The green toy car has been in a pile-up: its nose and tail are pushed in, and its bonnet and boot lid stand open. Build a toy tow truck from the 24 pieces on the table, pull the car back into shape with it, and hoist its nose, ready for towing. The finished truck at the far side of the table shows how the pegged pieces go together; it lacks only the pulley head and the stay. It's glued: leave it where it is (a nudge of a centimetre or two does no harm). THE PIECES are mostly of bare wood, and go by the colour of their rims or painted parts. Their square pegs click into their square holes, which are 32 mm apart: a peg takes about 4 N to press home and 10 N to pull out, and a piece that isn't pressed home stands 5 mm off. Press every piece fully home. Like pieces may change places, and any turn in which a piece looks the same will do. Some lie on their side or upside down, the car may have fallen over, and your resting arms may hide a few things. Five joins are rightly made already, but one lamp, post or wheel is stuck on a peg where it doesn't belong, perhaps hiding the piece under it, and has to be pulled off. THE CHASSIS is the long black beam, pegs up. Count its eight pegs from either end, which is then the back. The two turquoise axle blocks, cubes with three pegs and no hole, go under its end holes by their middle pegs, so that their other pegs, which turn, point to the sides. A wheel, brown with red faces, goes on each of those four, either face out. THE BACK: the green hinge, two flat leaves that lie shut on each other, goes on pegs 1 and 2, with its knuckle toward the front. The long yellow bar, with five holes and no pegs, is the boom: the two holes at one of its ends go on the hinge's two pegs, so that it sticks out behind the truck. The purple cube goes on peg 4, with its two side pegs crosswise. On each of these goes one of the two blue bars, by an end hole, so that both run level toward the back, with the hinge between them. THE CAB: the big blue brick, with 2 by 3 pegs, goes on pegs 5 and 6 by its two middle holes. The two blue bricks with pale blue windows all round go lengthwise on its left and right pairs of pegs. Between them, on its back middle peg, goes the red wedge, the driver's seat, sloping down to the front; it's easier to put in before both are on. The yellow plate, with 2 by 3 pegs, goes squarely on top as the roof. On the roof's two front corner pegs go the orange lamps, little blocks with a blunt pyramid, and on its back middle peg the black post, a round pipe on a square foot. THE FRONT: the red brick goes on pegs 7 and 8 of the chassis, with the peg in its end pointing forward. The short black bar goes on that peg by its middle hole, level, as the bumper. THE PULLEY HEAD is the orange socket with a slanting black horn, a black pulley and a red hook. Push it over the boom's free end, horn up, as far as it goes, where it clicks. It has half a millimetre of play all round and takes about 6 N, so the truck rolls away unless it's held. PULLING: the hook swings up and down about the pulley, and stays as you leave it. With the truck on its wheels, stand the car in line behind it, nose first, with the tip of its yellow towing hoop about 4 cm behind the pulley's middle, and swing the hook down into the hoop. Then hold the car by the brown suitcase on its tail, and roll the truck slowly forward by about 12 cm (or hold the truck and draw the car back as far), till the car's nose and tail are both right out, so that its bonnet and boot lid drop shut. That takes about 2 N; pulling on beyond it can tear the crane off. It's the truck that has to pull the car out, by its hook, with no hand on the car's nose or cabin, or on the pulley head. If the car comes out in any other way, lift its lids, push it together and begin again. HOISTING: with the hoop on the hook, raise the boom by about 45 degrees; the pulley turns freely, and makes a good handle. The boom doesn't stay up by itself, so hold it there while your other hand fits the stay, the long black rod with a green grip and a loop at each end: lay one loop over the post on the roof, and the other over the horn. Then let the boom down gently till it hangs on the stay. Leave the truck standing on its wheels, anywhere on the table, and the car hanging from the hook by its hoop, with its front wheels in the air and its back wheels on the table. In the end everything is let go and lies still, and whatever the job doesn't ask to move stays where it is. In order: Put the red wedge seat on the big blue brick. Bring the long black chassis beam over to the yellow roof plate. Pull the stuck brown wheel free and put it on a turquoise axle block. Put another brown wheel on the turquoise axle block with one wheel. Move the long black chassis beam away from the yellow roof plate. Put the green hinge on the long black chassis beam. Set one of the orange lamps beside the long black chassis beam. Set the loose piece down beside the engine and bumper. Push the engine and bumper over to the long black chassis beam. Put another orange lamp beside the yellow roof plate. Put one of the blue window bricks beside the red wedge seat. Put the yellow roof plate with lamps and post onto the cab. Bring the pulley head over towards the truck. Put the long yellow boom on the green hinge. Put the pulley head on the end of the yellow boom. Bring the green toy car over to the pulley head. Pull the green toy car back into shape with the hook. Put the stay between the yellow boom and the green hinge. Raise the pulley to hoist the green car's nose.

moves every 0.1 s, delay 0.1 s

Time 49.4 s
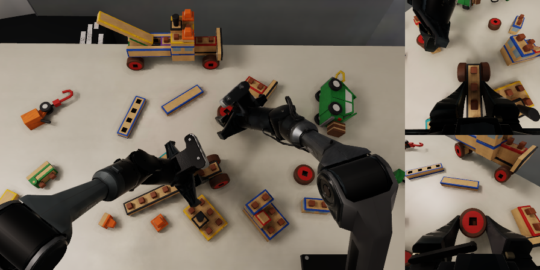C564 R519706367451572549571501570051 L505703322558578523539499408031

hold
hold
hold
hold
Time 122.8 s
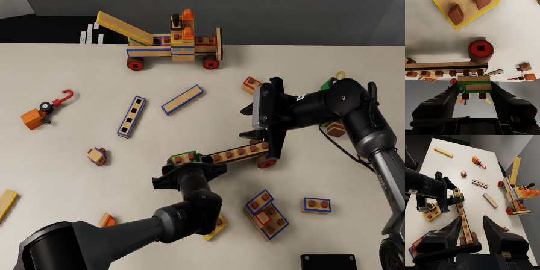C564 R525661335435573520510482598044 L493693327482568571403499476063

hold
hold
hold
L500503501499500499490
L500506501
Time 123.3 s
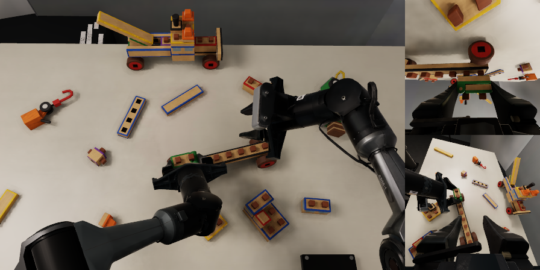C564 R525661335435573520510482598044 L493693327482567572403499477063

L500505501
L499503500
L499502500
L499503500
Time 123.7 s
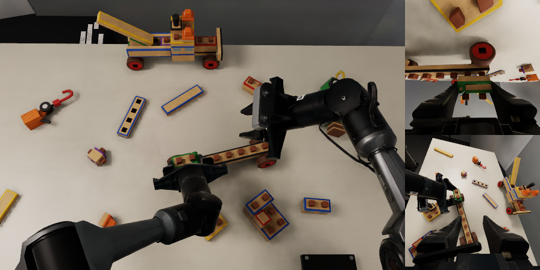C564 R525661335435573520510482598044 L494694327483568572403500477063

L499503500
L499502500
L499502500
L499502500
L499502500
L499502500
L499502500
L499502500
hold
L499502500
L499502500
L499500500
L500498500500500499490
L501497501
L501496501
L501496500
L501496500
L502496500
L502497500
L502497500
L502497500
L502497500
L502497500
L502497500
